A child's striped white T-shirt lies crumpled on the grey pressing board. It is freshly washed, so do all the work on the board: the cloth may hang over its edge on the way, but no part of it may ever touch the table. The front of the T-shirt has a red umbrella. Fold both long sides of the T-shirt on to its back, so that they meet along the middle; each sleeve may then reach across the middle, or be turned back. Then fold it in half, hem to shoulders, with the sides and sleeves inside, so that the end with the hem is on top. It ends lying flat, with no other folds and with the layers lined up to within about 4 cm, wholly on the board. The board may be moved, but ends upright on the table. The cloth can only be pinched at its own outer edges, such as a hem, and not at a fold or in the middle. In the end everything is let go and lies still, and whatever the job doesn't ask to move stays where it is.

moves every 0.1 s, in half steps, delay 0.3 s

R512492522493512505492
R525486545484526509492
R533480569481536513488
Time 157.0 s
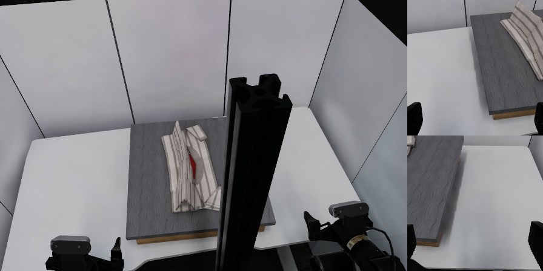C549 R577697357482548586598500521100 L436694335501546589600502498100

R537472580484542511491
R535474587486542510486
R533478591488540508490
R522484569493528507495
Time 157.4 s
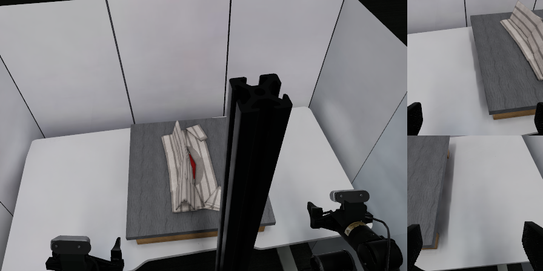C549 R580696366491558581600508505085 L436694335501546589600502498100

R506488570495522507488
R497492577493520503489
R496492570496518501495
R484496570498512502491
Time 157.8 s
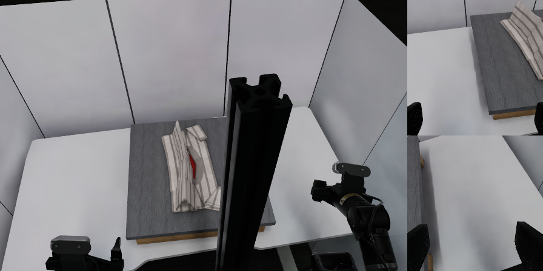C549 R584695378502564577598512488069 L436694335501546589600502498100

R465500571498502502491
R460500566
R447502558500494500493
R436504554500490500493
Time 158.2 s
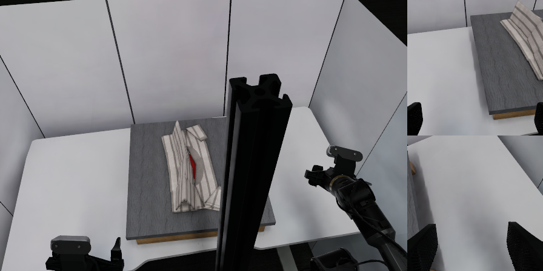C549 R581696388506568573597513479057 L436694335501546589600502498100

R430506551500486500500
R425508546500484500494
R420510539500482500494
R416512536500482500500
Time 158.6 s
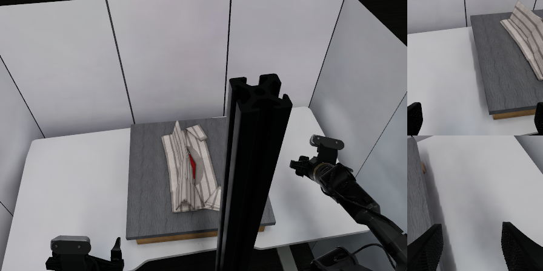C549 R572698397503570571598513483051 L436694335501546589600502498100

R414514529500484500500
R412514525500482500500
R413516521500482500500
R412518515502482500500
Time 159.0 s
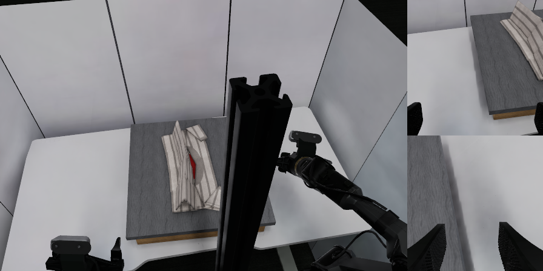C549 R559702401496572569599512493045 L436694335501546589600502498100

R411520511502482500500
R411522507502482500500
R413522501500482500500
R411524496500482500500
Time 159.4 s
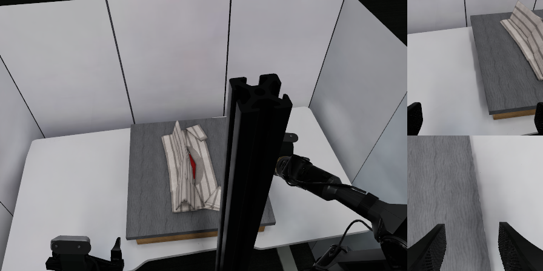C549 R545706403490574567599512502045 L436694335501546589600502498100

R412524495500482502500
R413526489500482502500
R414528483500482500500
R414530481500482500500
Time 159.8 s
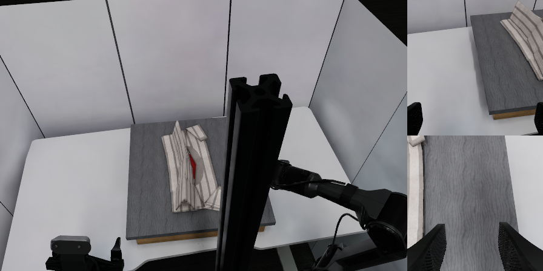C549 R531711402483575564599512512045 L436694335501546589600502498100

R417530477500482500500
R419530474500482500500
R424528472500484500500
R444520482502488500500
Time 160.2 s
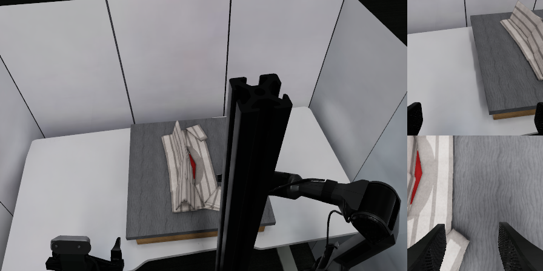C549 R518717398477576561597512521045 L436694335501546589600502498100

R452516483502490502500
R458514484502490500500
R460514485500490500500
R464512487500492500500
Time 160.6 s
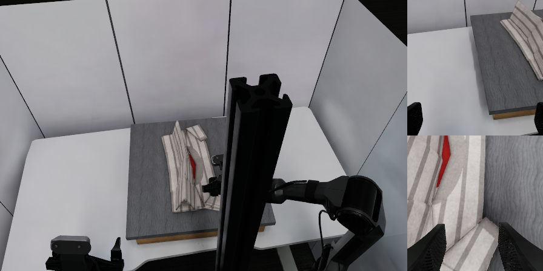C549 R509722393473577559595512527045 L436694335501546589600502498100

R469510490502492500500
R473508491502494500500
R477506494502494500500
R477506494
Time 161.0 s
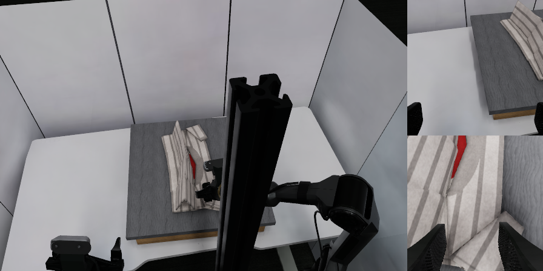C549 R504724390471577557594513531045 L436694335501546589600502498100

R479506494502494500500
R479506494502494500500
R482502497
R486500500
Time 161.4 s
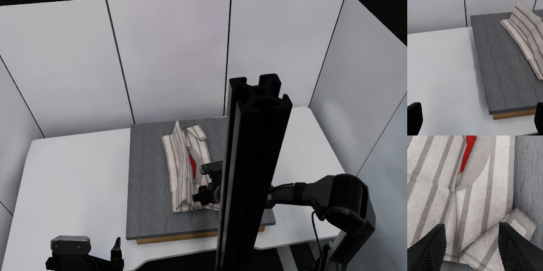C549 R501726389470577556594513532045 L436694335501546589600502498100

R489498502
R491498503
R491498503
R492498501
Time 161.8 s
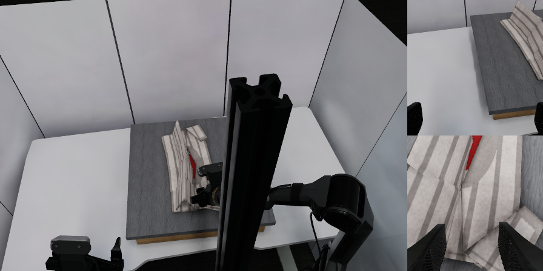C549 R500726388470577556593513533045 L436694335501546589600502498100

R496500501
hold
hold
hold
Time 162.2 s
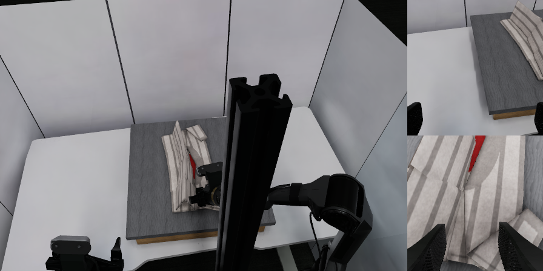C549 R499726388469577556593513535045 L436694335501546589600502498100

hold
R494516509500498500487
R487528514500498500487
R485532518500496500493
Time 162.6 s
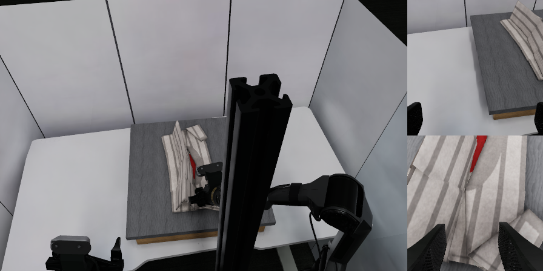C549 R499726388469577556593513535045 L436694335501546589600502498100

R491522517
R495518515500500502494
R496516513500500502495
R498518512
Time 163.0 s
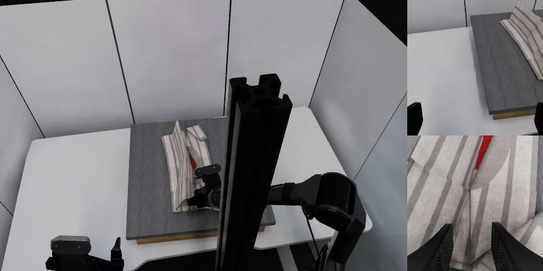C549 R497731390467577555592512538033 L436694335501546589600502498100

R500516510
R503516509
R505518509
R507520507
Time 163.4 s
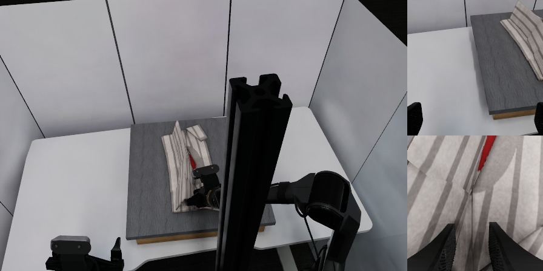C549 R495733391466576555591513538028 L436694335501546589600502498100

R507518507
R509514504498502498472
R512514502499502496472
R512514500499502496487
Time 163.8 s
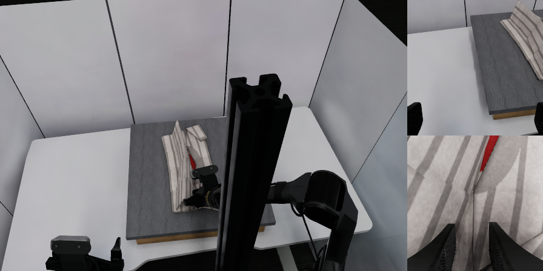C549 R494734392465576555591514539028 L436694335501546589600502498100

R512514500499502496489
R512512500499502496489
R512512500499502496489
R512512500
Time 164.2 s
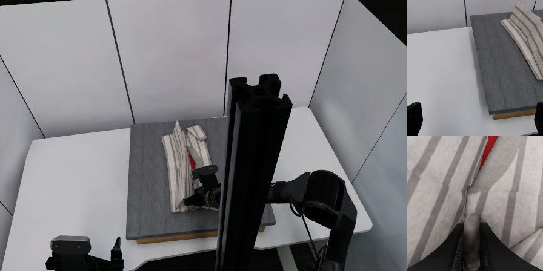C549 R494735392465575556591514538012 L436694335501546589600502498100

R510510500
R508510499
R508510499
R508508499
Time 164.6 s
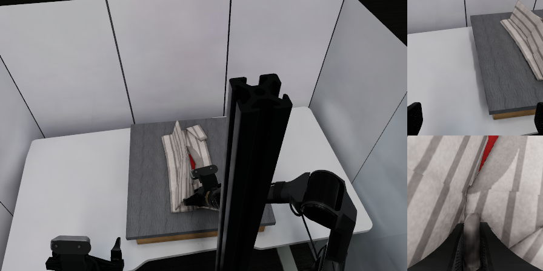C549 R494735392465575555591514539012 L436694335501546589600502498100

R506508499
R506508499
R506508499
R506508499
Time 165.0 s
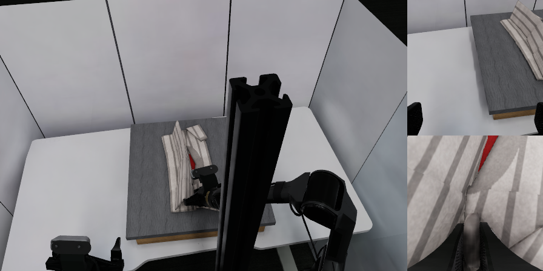C549 R494735392465575555591514539012 L436694335501546589600502498100

R504506499
R504504499
R504504499
R502504498
R502504498
R502504498
R504506499
R504504499
R504504499
R502504498
R500464514486500510490
R497422530476500522490
R494388544468498529490
R477352547471496539490
R469326547476496546490
R474362532488494534490
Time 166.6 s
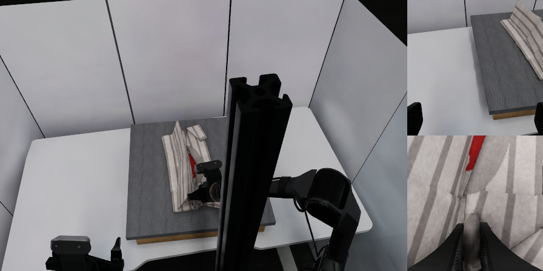C549 R498733395465581547592520534012 L436694335501546589600502498100

R478362531490496535490
R487350536487500536490
R492326543486502544490
R492358531494500533490
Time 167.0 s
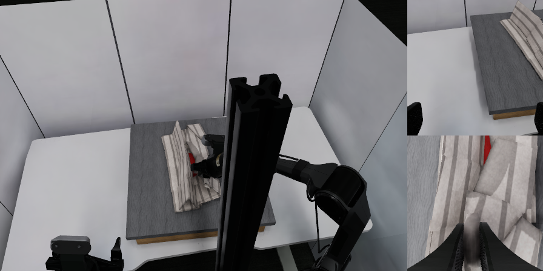C549 R496716402452582532587542525012 L436694335501546589600502498100

R497358526496502534490
R503346529493504537490
R508328534490506545490
R516322537489508549490
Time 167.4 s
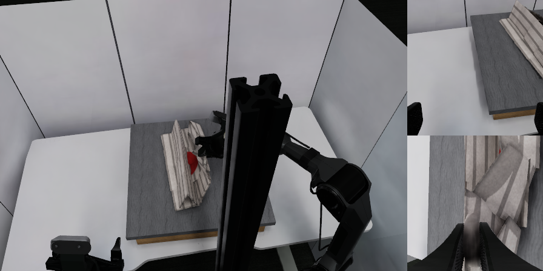C549 R497700408440576525580558515012 L436694335501546589600502498100

R521328532491510549490
R524332527492512547490
R527336521494514548490
R529336517494516548490
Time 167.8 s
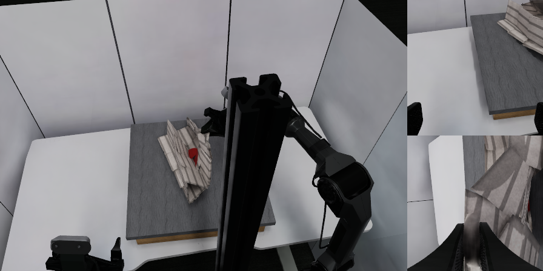C549 R500681415428566522568574503012 L436694335501546589600502498100

R534338514496518548490
R536338513498518548490
R541338509498518548490
R544338506498518548490
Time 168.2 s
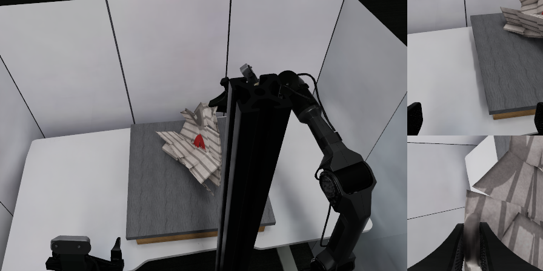C549 R506659422416548525546588486012 L436694335501546589600502498100

R547338500498518546490
R547340498498518546490
R550340495498518546490
R552342491498518546490
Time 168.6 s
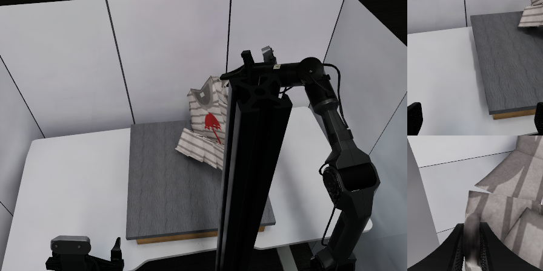C549 R514641428411529534521594474012 L436694335501546589600502498100

R551344487500520547490
R549346484502522547490
R548346484506524548490
R548348482510526548490
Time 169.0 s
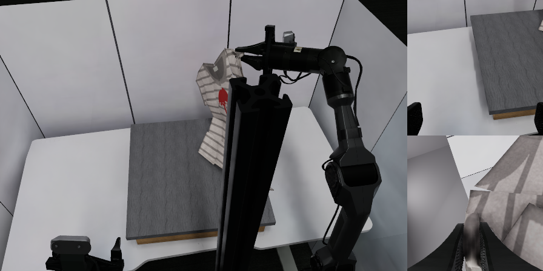C549 R522625431410514542499594466012 L436694335501546589600502498100

R532382477512518535490
R519414471515510521490
R509432463516504511490
R505438462517502507490
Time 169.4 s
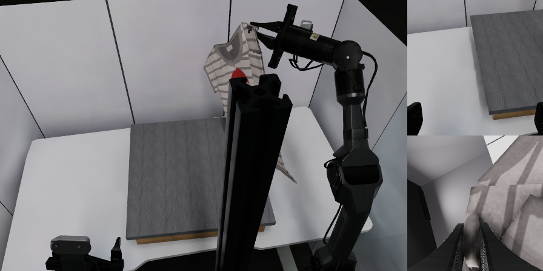C549 R529608435417496555471588462012 L436694335501546589600502498100

R505438462517502507490
R505440462517502505490
R504454468515502505490
R502468476509500504490
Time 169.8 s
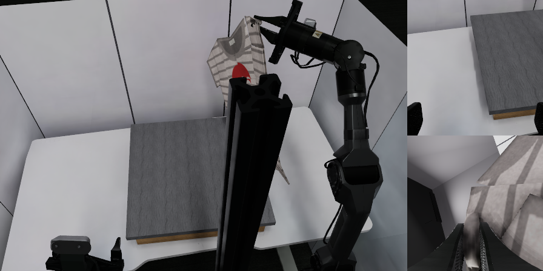C549 R530606434417494556468587463012 L436694335501546589600502498100

R501480484506500501490
R499494494
hold
R500504502
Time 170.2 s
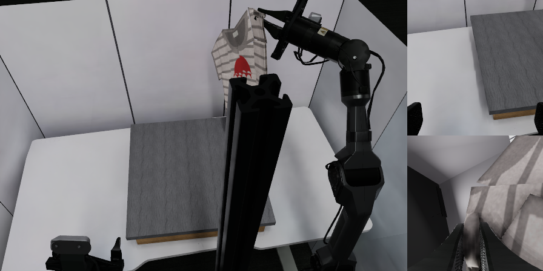C549 R531600431418488557466589469012 L436694335501546589600502498100

R500504502
hold
hold
hold
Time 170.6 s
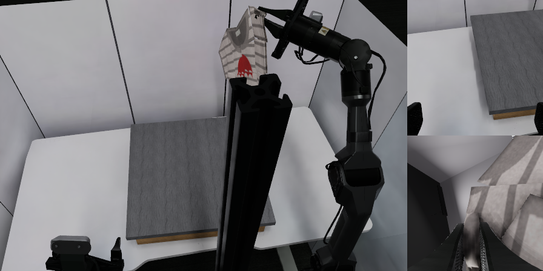C549 R531599430418488556466589469012 L436694335501546589600502498100

hold
hold
R500504502
R500504502
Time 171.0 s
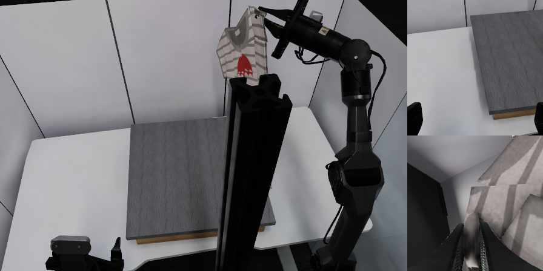C549 R531599430418488556466589469012 L436694335501546589600502498100

R500504502
R499504504
R499504504
R500504502
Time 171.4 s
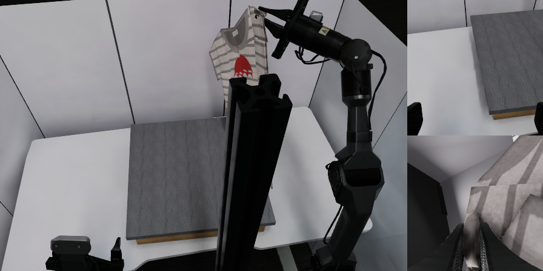C549 R531599430418488556466589469012 L436694335501546589600502498100

hold
hold
hold
hold
